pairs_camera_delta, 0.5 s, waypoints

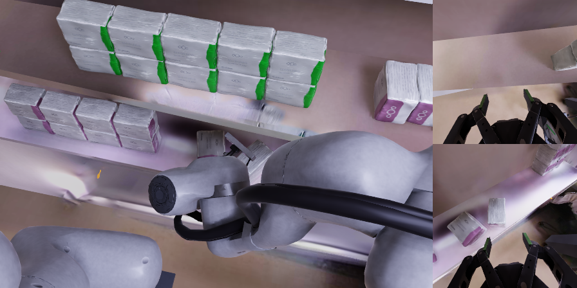R 54 91 1029, 44 1 90, 76 54 -37, 81. L -493 -189 848, 10 3 99, 98 17 -11, 88. Camera 1046, 0 -50 -87

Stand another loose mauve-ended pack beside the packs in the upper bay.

R: position x=-10 y=-19 z=+44 rotation rx=+1.6 ry=+0.4 rz=+6.4 grip=-1
